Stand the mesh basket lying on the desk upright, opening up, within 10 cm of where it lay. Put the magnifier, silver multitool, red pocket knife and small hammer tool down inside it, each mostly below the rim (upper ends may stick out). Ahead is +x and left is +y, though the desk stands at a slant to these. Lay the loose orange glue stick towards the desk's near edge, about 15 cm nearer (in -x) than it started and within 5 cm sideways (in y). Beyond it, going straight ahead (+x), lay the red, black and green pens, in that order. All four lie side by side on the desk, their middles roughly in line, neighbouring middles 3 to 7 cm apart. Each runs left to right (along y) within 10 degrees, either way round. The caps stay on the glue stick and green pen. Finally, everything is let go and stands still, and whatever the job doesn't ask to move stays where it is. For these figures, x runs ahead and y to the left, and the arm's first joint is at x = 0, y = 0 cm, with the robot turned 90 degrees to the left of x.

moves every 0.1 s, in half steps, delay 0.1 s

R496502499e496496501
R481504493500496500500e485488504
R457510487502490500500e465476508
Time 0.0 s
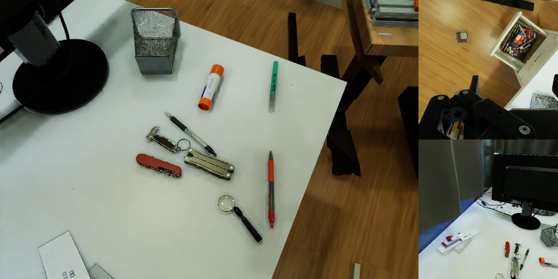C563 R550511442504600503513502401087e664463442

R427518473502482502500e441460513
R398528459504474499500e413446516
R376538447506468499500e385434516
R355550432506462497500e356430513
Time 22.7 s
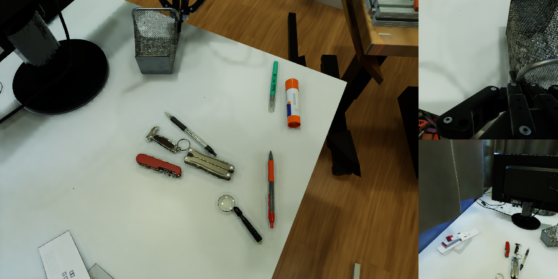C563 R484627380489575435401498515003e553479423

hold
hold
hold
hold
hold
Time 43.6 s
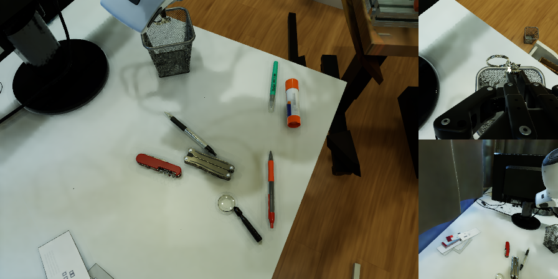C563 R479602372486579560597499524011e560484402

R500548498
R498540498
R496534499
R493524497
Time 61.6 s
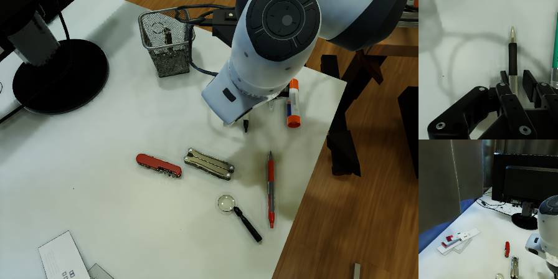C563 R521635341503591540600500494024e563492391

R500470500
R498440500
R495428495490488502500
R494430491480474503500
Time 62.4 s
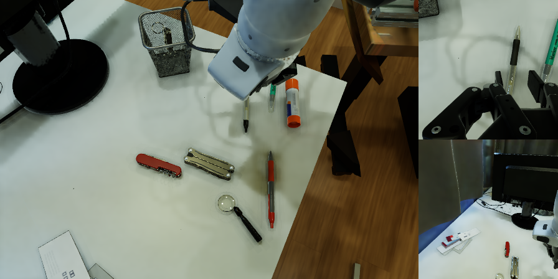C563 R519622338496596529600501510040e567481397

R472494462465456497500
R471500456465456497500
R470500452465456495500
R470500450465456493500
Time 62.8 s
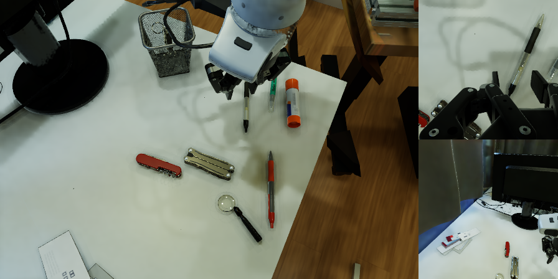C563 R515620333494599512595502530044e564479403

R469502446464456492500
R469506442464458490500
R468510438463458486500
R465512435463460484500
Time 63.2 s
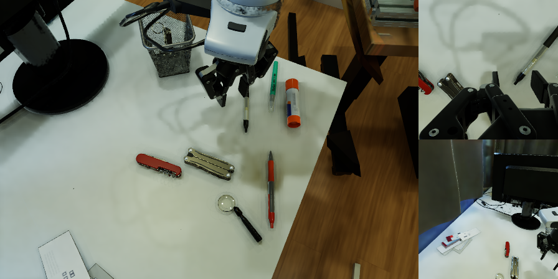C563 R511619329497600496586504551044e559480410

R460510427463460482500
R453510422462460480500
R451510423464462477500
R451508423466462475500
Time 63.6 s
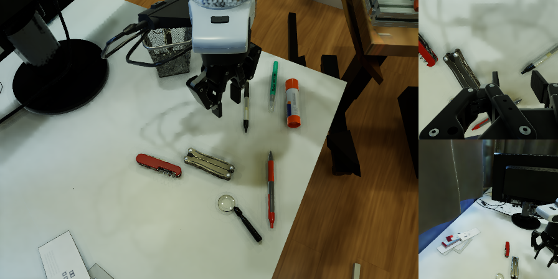C563 R509619323508598483573506568044e551486416

R449508423467462473500
R448506425467464473500
R454508439474476478500
R453508445476480479500
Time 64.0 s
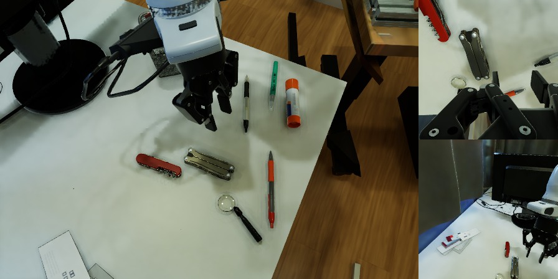C563 R505619317524594475558506581044e543498420

R456508450478482479500
R458504452481484481500
R459506458483488484500
R460508462486490486500
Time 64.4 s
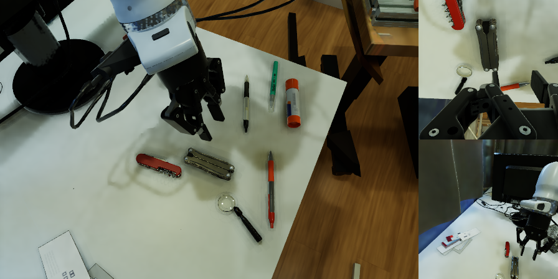C563 R503618312536589473548508587044e540508419

R462510464486490486500
R462510464488490486500
R460510466488492486500
R461512470488494488500
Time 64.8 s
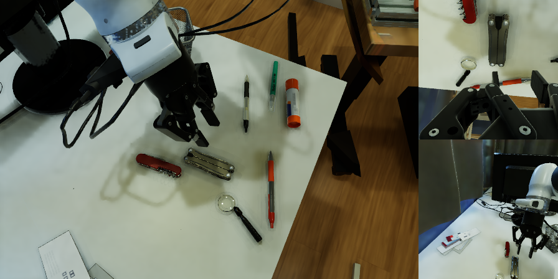C563 R501618309543586473541508591044e540515416

R464514477491498491500
R469516485493502493500
R472516490493506495500
R472514492495506497500
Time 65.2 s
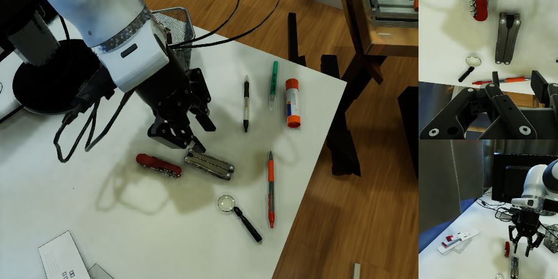C563 R500618307547584472538509592044e540521412

R475512494495506497500
R473508496496506499500
R475504496496506501500
R477496498
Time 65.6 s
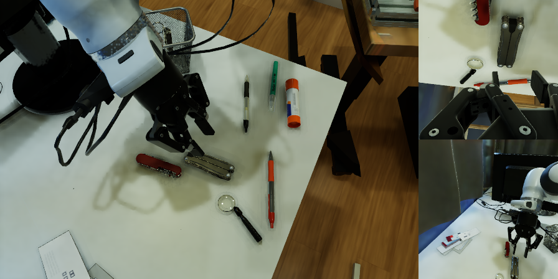C563 R499620306549582471539509592044e540524411

R484492499
R490492500
R498494500
hold
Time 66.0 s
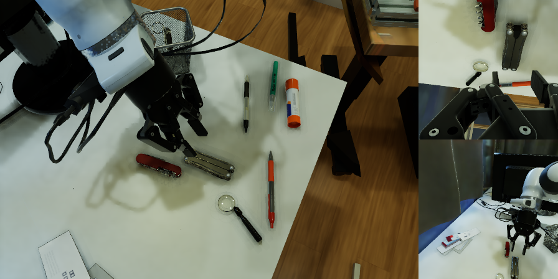C563 R496619306548582469541511591044e540525411

R503500504
R503500504
R501500506
R501500506
R501500506
R501500506
R501500506
R501500506
R501524506
R499544506
R499556506502498500500
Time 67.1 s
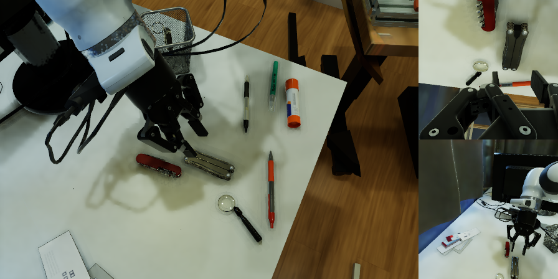C563 R497621306548582469541510591044e540526411

R498556498
R495552493
R492544489
R490538487
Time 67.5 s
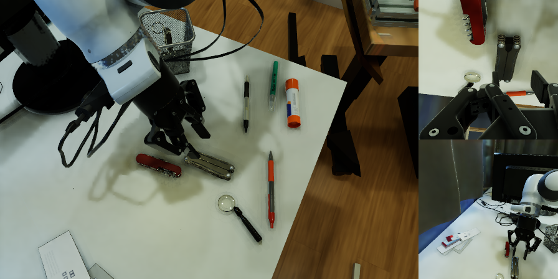C563 R498627308549582471540509591044e541529410

R488530488
R488528488
R488528490
R489526492
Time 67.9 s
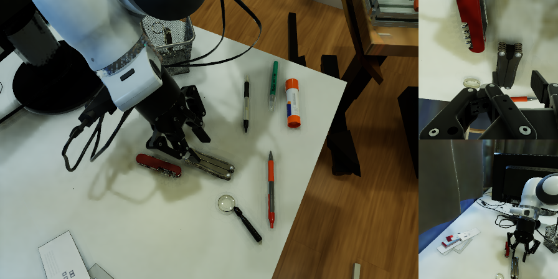C563 R498630307549582471540509591044e541531409

R489526492
R489524492
R491524491
R491524491
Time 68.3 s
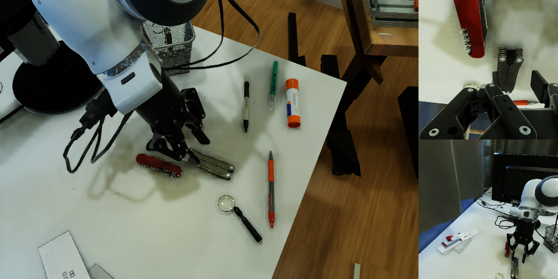C563 R498631307549582471540509591044e541532408

R491520491e511516480
R491518491e511514480
R493514491
R492508489
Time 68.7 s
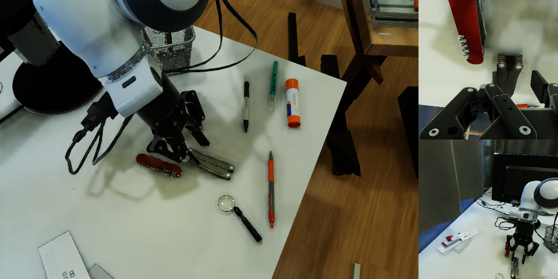C563 R498634307549582471540509591044e542533407

R492504489
R493504491
R495506495
R499506496
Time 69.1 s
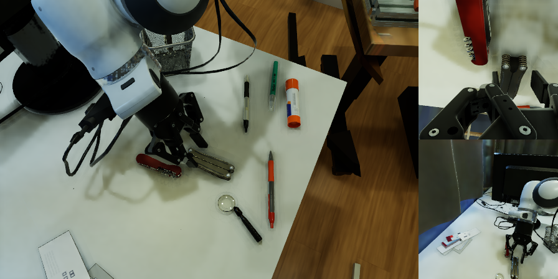C563 R497633306548583470540510591044e543534406

R502506500
R502504500
hold
hold
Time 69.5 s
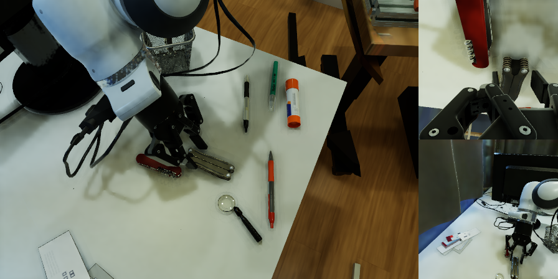C563 R496634306548583470540510591044e543535405

hold
hold
hold
R502498500500500500460
R502498500500500500460
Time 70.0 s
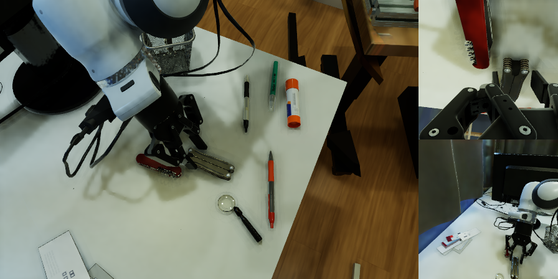C563 R496634306548583470540510591042e543535405

R502498500500500500460
R502498500500500500469
R502498500500500500471
R502498500500500500471
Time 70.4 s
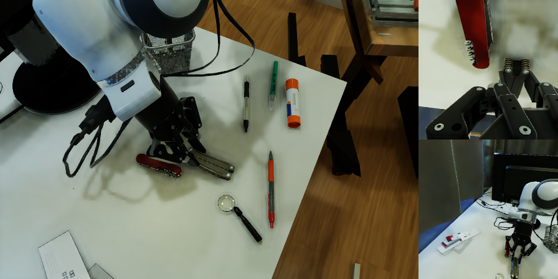C563 R496634306548582470540510591029e543534405

R502498500500500500471
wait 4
R500466502
R499432506501502504490
R495412517508510515490
R491404534517520528490
R491410558524526535490
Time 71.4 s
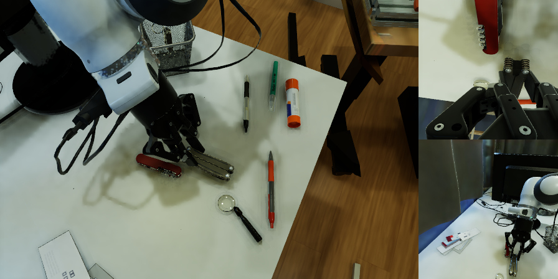C563 R495627304544584468542513590029e542528407

R499420581530530538490
R500436601534532537490
R495444610537532539490
R492446613537534539490
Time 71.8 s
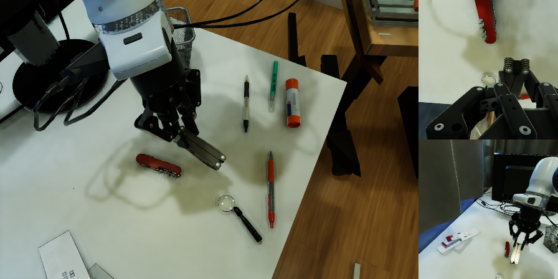C563 R493616308525593472552512584029e542507414

R489442607537534539490
R486438601539536538490
R485434594539536538490
R481430586537536539490
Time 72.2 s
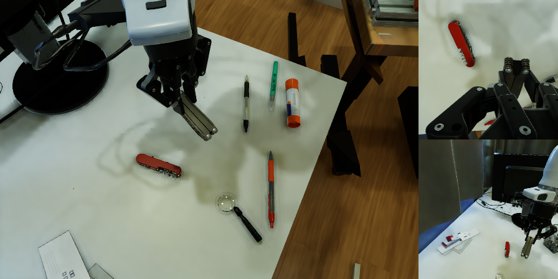C563 R491609321507599486564506577029e549490415

R481428582536534537490
R480428580536534535490
R481428582540536532490
R481428582539536530490
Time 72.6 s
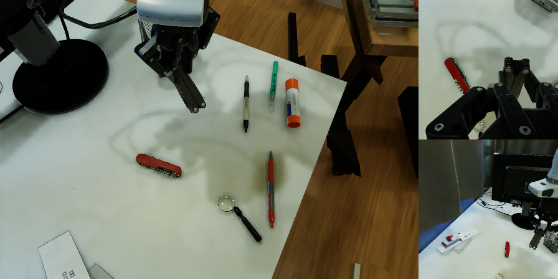C563 R489601331490599505574504567029e558479412

R480428580541536530490
R478428576541536528490
R475430573541536526490
R470428568541534526490
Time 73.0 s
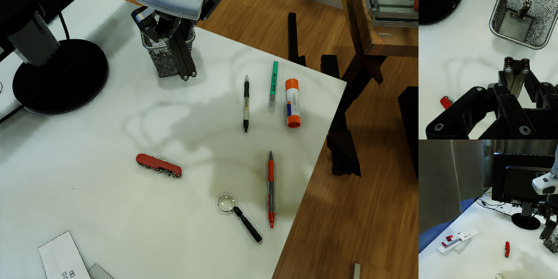C563 R487593343482594527584501554029e565475408

R468428564542534524490
R467440558540532522490
R467452550535530519490
R468470538529524516490
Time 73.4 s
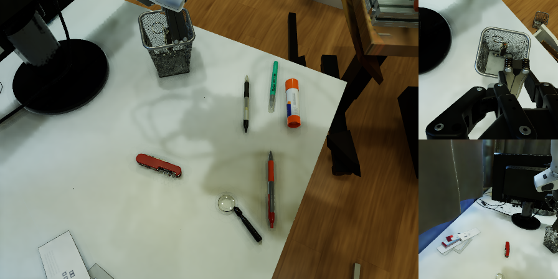C563 R486583355481584551592498538029e567475404

R469484523520518513490
R472500513518516511490
R475508506516514512490
R478512501516512512490
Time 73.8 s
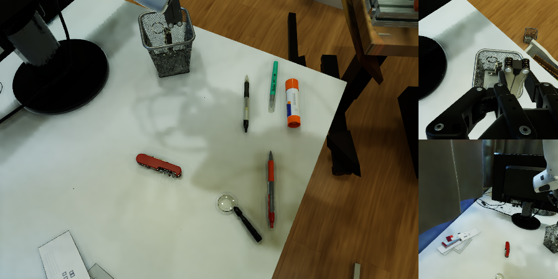C563 R485583359483578560595497530029e566478401

R480514499516512510490
R479512497516512510490
R477510498516510510490
R475508498514510510490
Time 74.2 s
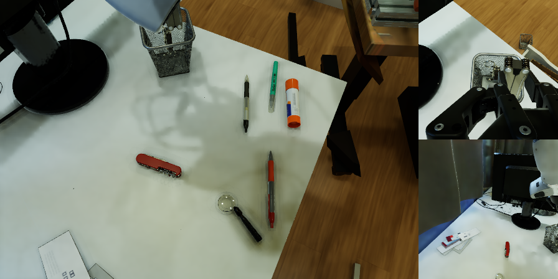C563 R485586359485575564596497526029e565482398

R477502498512508510490
R479496495507506509490
R479492495506504509490
R481488497506502509490
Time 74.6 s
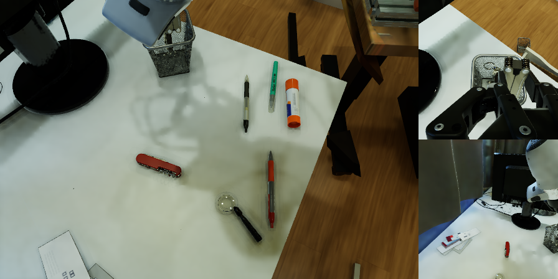C563 R484588359486573567597497524029e564486396

R482488499506502509490
R484488499505502507490
R488492498505502505490
R491496497
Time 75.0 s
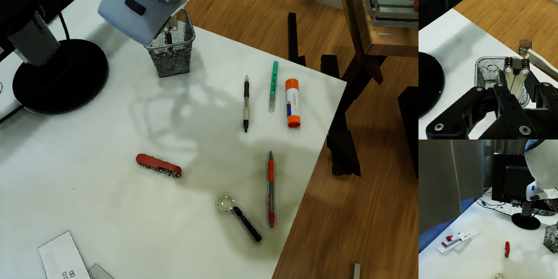C563 R483586359485571569597499523029e564487395

R494500499
hold
hold
hold
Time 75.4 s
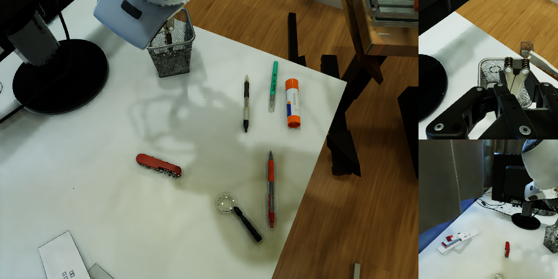C563 R482586359484570569597499523029e563488394

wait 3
R497504529
R489510558498502500490
R489512558
R493538556
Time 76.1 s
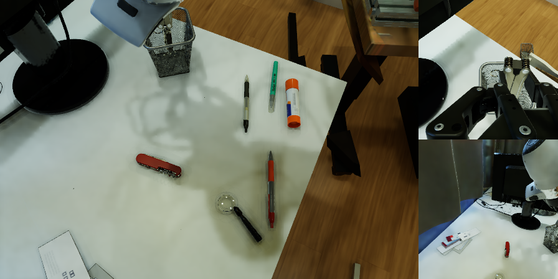C563 R480587363485569571598499521029e563488395

R497560547
R504570538496500501490
R506580525
R506582513
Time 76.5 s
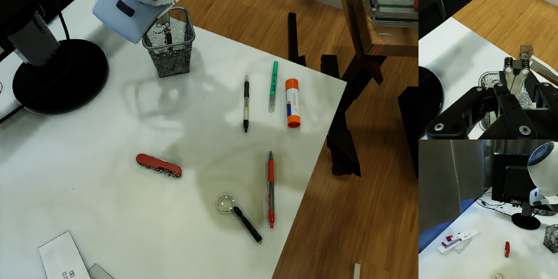C563 R479595369486569571598499520029e560490396

R503580506
R503564504
R500552502
R498542500
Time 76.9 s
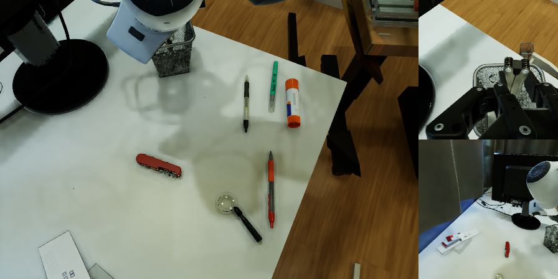C563 R480604370486569571598499520029e559493396

R498530498
R496528499
R495528497
R495530497
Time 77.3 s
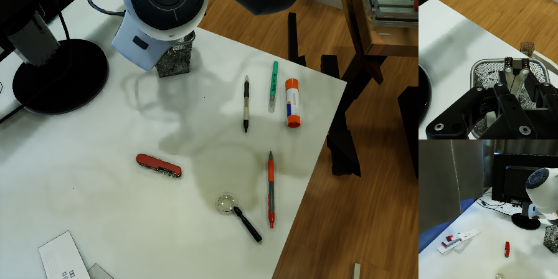C563 R480608370486569571598499520029e558495395

R495530497
R495532497
R493530495
R493526495
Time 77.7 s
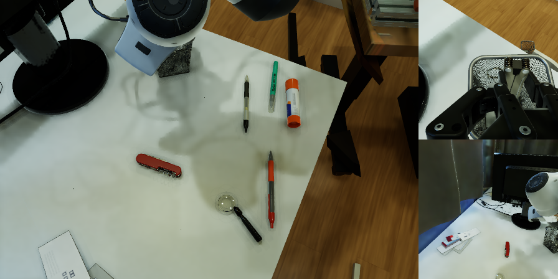C563 R480611371486569571598499520029e558496395

R493520495
R493514495
R493512495
R495510495
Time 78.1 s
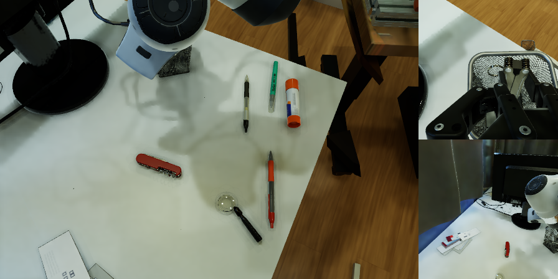C563 R480613370486569571598499520029e557497394

R495510497
R498508500
R500504502
hold
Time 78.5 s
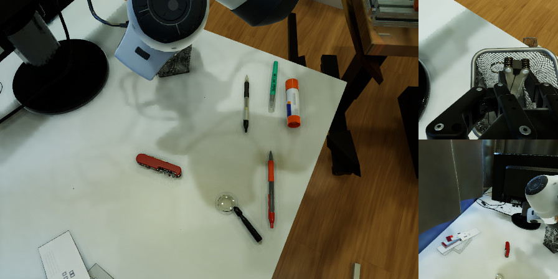C563 R479614370485570570598500521029e557498395

hold
hold
hold
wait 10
R500498500500500500514
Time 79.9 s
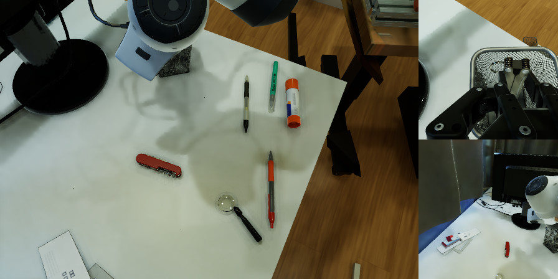C563 R479614370486571569598500521028e557498395

R500498500500500500508
R500498500500500500508
hold
hold
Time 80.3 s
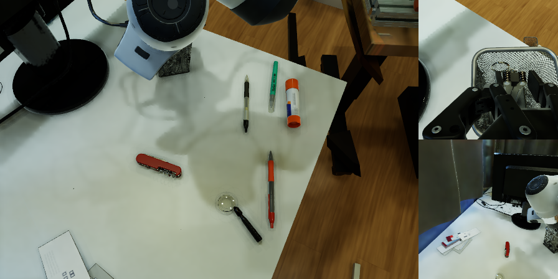C563 R479614370485571569598500521036e557497395

R502502502
R502502502
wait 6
R503472491
R505442481498502498500
R508430474489514498500
R510430472481528495500
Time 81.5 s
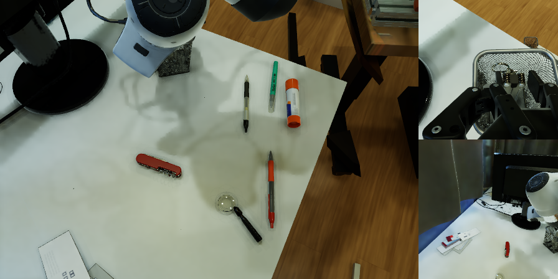C563 R479609368486571568598501519036e557495396

R509442468473538494500
R505456465469544495500
R504472459469546497500
R506484450469546499500
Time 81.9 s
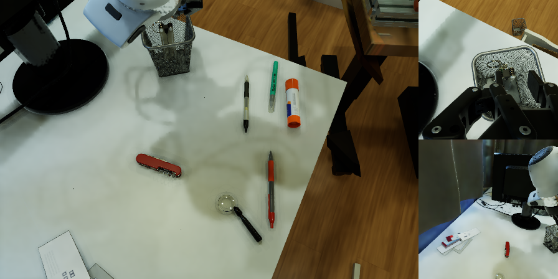C563 R481601365497580560600501503036e558491399

R507496442470546501500
R506502438470546503500
R504510435468544505500
R500516435467544507500
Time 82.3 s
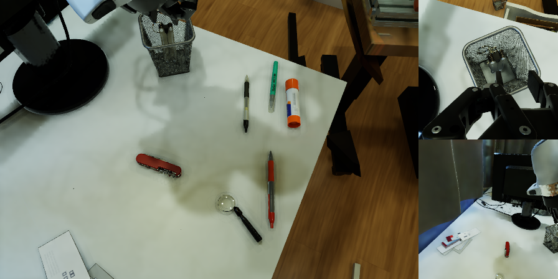C563 R482599358509588546598501480036e556490402

R498520438467544509500
R499522441469546511500
R503522445469546511500
R508522446472544513500
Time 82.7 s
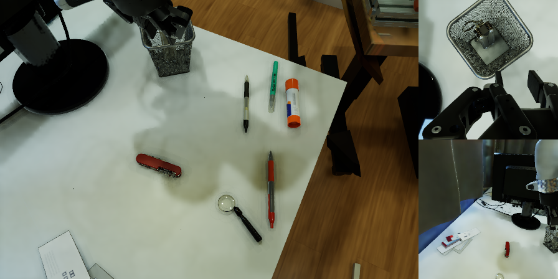C563 R481602349512595529591501458036e555490404

R510518448472544515500
R510516450472544517500
R513516453475544518500
R511514456477544520500
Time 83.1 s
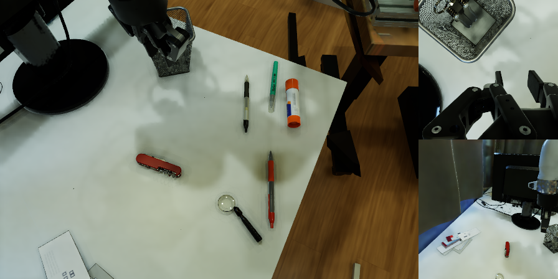C563 R481605340509599512579501439036e555488406

R511514458477546520500
R511514458479546522500
R510514458481544523500
R508514458484544525500
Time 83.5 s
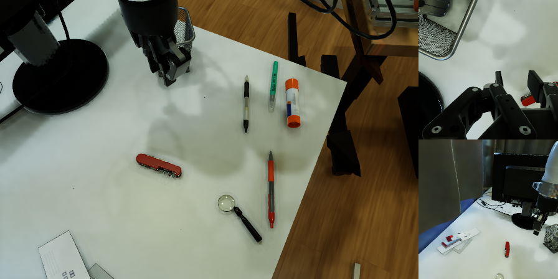C563 R482608331498600497561499421036e558484406

R506514461486544527500
R502514461486544529500
R500514462489544530500
R498514462491544532500
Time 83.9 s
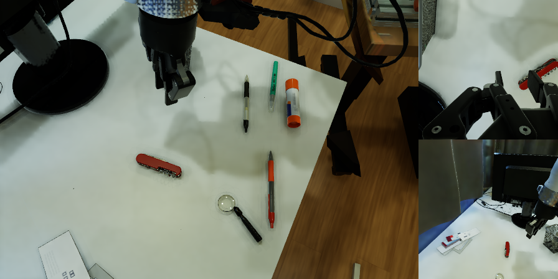C563 R483611325486599491543498410036e562483401

R496512462493542533500
R495512458495542533500
R493516455495542535500
R488520451497542535500
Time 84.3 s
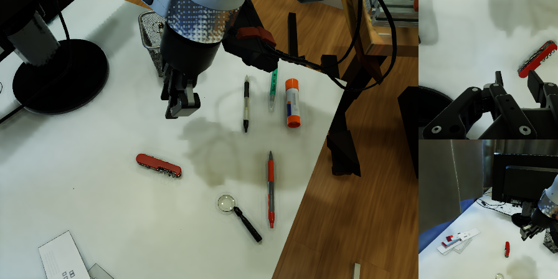C563 R484613319469595493521499402036e570484392

R486524448500540536500
R481522442500540538500
R475520435502540540500
R473518433506538540500
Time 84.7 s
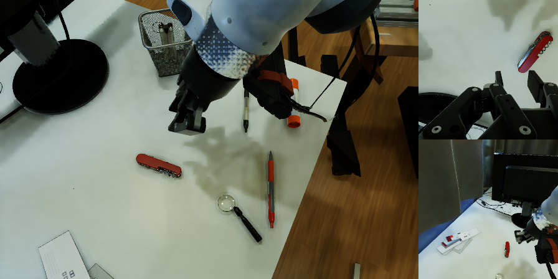C563 R486615314455589500498499400036e581489380

R473514444507526531500
R473510446507522529500
R472508452508520527500
R472506454508520525500
